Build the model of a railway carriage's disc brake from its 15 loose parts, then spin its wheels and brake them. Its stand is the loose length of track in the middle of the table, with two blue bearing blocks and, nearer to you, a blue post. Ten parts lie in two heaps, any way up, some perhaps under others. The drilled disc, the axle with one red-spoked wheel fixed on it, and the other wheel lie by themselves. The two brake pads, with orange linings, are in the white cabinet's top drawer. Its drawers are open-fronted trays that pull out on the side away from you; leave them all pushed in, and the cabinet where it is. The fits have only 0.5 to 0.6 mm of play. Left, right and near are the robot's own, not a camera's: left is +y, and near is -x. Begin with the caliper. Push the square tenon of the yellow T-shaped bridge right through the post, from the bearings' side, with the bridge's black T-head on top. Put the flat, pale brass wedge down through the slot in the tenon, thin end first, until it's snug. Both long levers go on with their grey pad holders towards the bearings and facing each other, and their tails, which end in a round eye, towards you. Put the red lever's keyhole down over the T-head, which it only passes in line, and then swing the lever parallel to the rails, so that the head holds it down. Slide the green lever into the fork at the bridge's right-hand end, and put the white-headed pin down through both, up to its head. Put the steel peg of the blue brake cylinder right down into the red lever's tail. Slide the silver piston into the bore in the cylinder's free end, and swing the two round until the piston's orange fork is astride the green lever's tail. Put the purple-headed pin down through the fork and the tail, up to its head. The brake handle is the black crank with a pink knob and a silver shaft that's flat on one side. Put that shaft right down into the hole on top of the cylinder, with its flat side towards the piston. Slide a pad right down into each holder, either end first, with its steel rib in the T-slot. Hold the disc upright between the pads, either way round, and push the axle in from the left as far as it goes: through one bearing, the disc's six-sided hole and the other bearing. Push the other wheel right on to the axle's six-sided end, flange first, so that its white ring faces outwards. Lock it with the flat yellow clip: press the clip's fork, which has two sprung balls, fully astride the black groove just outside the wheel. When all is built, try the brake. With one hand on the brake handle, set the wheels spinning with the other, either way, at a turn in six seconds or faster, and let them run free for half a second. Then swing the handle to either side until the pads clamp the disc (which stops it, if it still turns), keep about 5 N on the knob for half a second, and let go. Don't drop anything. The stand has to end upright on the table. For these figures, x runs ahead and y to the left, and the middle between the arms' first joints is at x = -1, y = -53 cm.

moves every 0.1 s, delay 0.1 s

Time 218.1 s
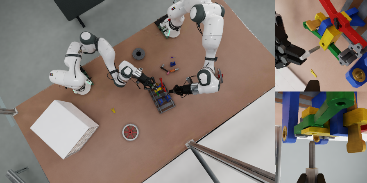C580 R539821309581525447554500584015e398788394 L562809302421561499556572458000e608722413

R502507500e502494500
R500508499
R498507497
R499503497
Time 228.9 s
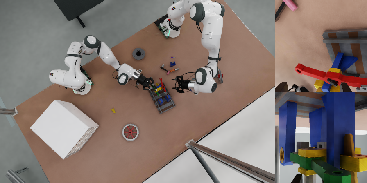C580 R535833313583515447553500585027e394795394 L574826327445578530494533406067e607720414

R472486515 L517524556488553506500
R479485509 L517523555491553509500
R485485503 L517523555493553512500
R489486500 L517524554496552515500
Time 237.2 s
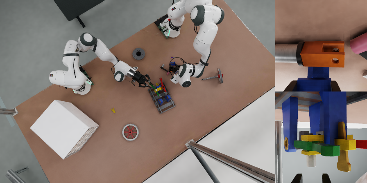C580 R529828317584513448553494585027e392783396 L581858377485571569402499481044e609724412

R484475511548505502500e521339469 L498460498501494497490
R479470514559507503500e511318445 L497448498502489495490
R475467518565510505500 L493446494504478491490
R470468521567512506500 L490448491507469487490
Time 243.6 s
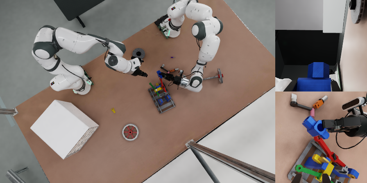C580 R513796332558582500575447459027e369703352 L548832345407500536501600500044e617745400

L500503496
L500501495
L500499497
L500497498
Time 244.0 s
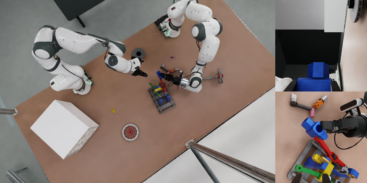C580 R513796332558582500575447459027e369703352 L548833344407499536499600500044e617746400

L499496500
L499497500
L499498500
hold
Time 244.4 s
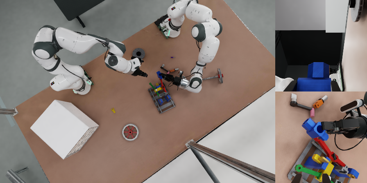C580 R513796332558582500575447459027e369703352 L548833344407499536498600500044e617747399

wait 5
L501499502
L501499502500500499490
L501499502499501499490
L501498502
L501498501
L501497501
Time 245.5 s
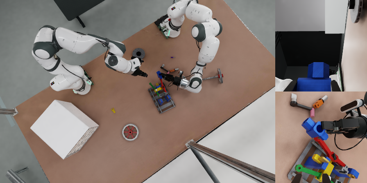C580 R513796332558582500575447459027e369703352 L548833344407499537499600500044e617747399

L501497500
L501497500
L501497501
L501498501
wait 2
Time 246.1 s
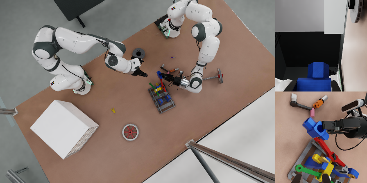C580 R513796332558582500575447459027e369703352 L548832344407500537499600499044e617746400

hold
hold
hold
hold
L499502501
L499502501
L499502501
L499502500
L499502500
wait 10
L500503499
L500505499
L500507499
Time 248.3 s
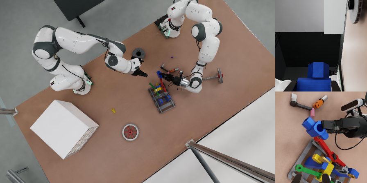C580 R513796332558582500575447459027e369703352 L548833345407500537500600499044e617746400

L500509499
L500509499
L500511499
L500512499
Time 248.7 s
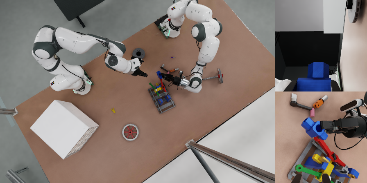C580 R513796332558582500575447459027e369703352 L548834345407500536500600499044e617747399

L500511498
L501512499
L501514499
L501514499
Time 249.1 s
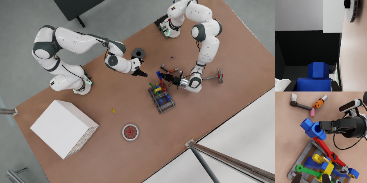C580 R513796332558582500575447459027e369703352 L548836345407500536500600499044e617748399

L500512499
L500511499
L500509499
L500507499
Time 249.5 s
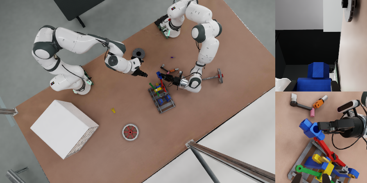C580 R513796332558582500575447459027e369703352 L548838345406500535500600499044e617749399

L500505499
L500503499
L500503499
L501502499
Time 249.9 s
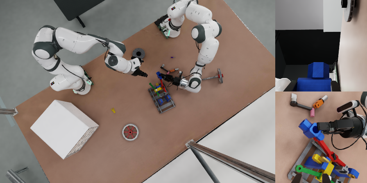C580 R513796332558582500575447459027e369703352 L548838345407500536500600499044e617750398

L501502499
L501502499
L501502499
L501502499
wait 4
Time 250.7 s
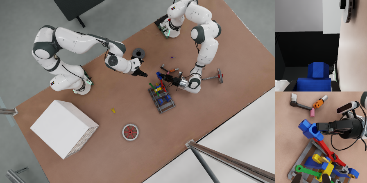C580 R513796332558582500575447459027e369703352 L548839345407500537499600498044e617751398

hold
hold
hold
hold
L500499500500500500528
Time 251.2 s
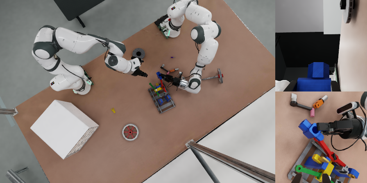C580 R513796332558582500575447459027e369703352 L548839344407500537499600498044e617751398

L500499500500500500528
L500500500500500500528
L499500499500500500521
L501501499500500499507
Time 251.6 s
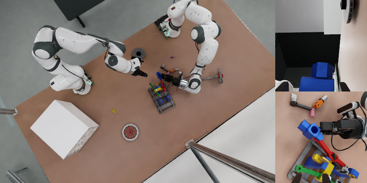C580 R513796332558582500575447459027e369703352 L548838344407500537499600498072e617751398

L503501498
L509501496
L515502494
L524502493497500498500
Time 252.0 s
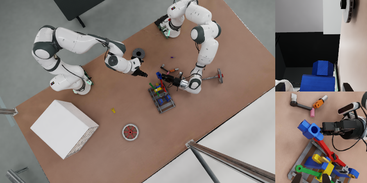C580 R513796332558582500575447459027e369703352 L550838343407501537500600498072e617751398

L531503492495500497500
L535504496488501492500
L536504501481503487500
L534504510472506480500
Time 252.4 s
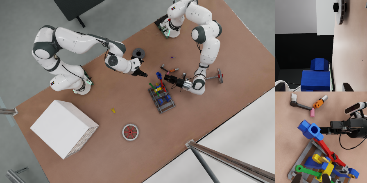C580 R513796332558582500575447459027e369703352 L559840342408509538506599491072e618748399

L530502517464509473500
L527499525461513469500
L525496533460516466500
L525496538461520465470
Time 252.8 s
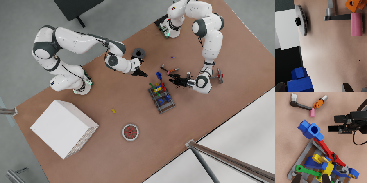C580 R513796332558582500575447459027e369703352 L568842343420546538528585457072e612733407

L526498541463522465470
L528499542466525465471
L530501541469527466488
L529500538474527468500
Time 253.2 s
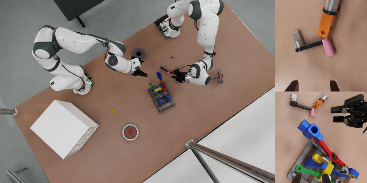C580 R513796332558582500575447459027e369703352 L577843351457585531539548421042e599712423

L527499534478526471500
L522498528483521478500
L517498523488516484500
L513498517492509490500
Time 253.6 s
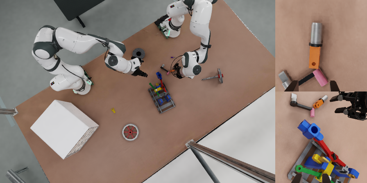C580 R513796332558582500575447459027e369703352 L581843356482595524530528409042e592705433

L510498512495505494500
L508498508496502497500
L506498506497501498500
L505497506497501498500
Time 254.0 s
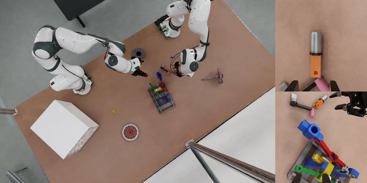C580 R513796332558582500575447459027e369703352 L582843358486596523528526407042e590703436

L504497506497501498500
L503497506
L502496505
L501497503
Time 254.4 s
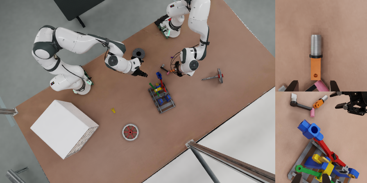C580 R513796332558582500575447459027e369703352 L583843359488597520528523407042e589702438

hold
hold
L500502498
L500502498
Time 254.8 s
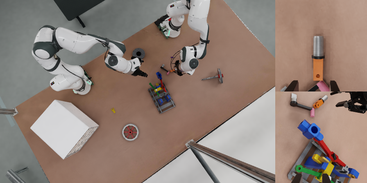C580 R513796332558582500575447459027e369703352 L584842360489597520527522406042e589702439

L500502498
L500502498
L500502498
L500502498
L499502498
L499502498
L499502498
L499502498
L499502498
L499502498
L499501498
L500500498
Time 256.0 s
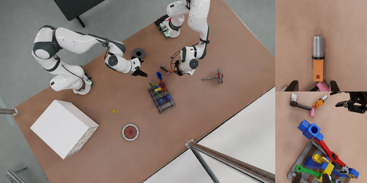C580 R513796332558582500575447459027e369703352 L584843360488597520527523407042e589702439

hold
hold
hold
hold
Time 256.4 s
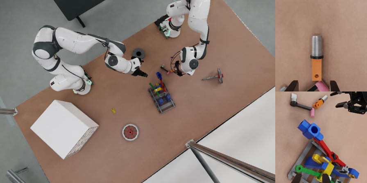C580 R513796332558582500575447459027e369703352 L583843359488597520527523406042e589702437

hold
L499504502
L499509503
L498521505501500501500
L496531507
L495540510500500502500
L495545512
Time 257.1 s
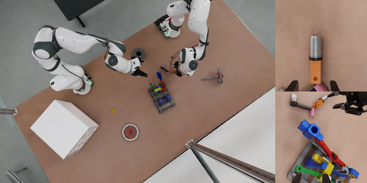C580 R513796332558582500575447459027e369703352 L583849360487597521527523407042e590704434

L495540512
L495534511
L496523509
L496516507
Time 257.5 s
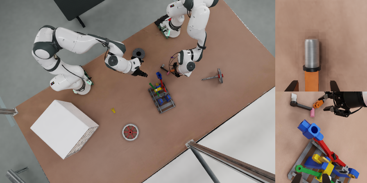C580 R513796332558582500575447459027e369703352 L582861362486597521527524407042e592707427

L498510506
L499507506
L499505506
L500503506
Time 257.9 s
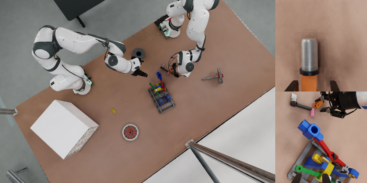C580 R513796332558582500575447459027e369703352 L581864362486597521527524407042e593709425

L500502506
L500501506
L500501506
L500500505
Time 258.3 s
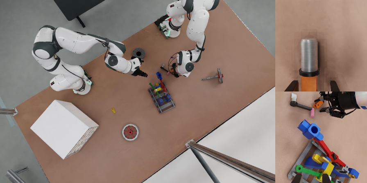C580 R513796332558582500575447459027e369703352 L581864363486597521526524407042e593709425

L501499504
L501498502
L501497501
L501497500
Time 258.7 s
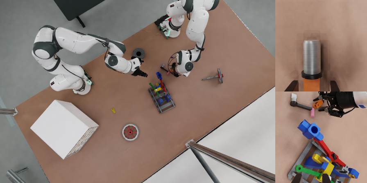C580 R513796332558582500575447459027e369703352 L581865364486597520527523406042e592709425

L501496500
L501496500
L500497501
L500497501
L500498502
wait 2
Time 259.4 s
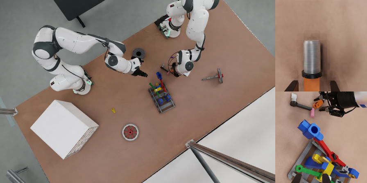C580 R513796332558582500575447459027e369703352 L581864364486597520527523406042e592709425

hold
hold
hold
L500500500500500501460
L500500500500500501460
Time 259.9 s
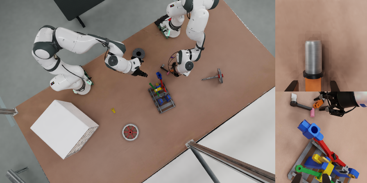C580 R513796332558582500575447459027e369703352 L581864364486597520527523406040e592708426

L500500500500500501460
L500500500500500501477
L500500500500500501481
L500500500500500501481
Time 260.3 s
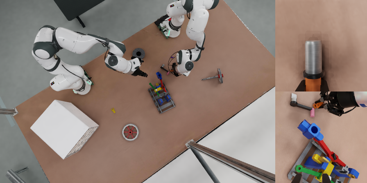C580 R513796332558582500575447459027e369703352 L581864364486597520527523406019e592708426

L500500500500500501481
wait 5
L498500500
L498500500
L498500500
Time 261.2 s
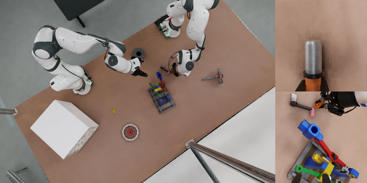C580 R513796332558582500575447459027e369703352 L581864364486597520527523406019e593708426

L498500500
L498500500
L498500500
L498500500
hold
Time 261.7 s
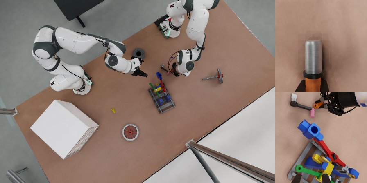C580 R513796332558582500575447459027e369703352 L581864364486597520526523406019e593708426

hold
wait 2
R500501500504504500500 L501498500
R500502499509509499500 L501494500
R499504498519519498500 L500482500
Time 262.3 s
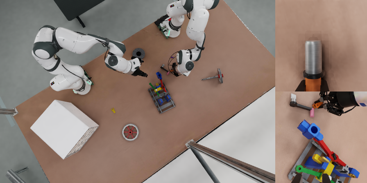C580 R513796331558581501572449452027e369703352 L581864364485597520526524406019e592708427

R498507497527527498500 L500470499
R498509496537536498500 L497450499499503500490
R498511495545542498500 L494434499498505500490
R499512495550545499500e511489469 L485426500494513500490
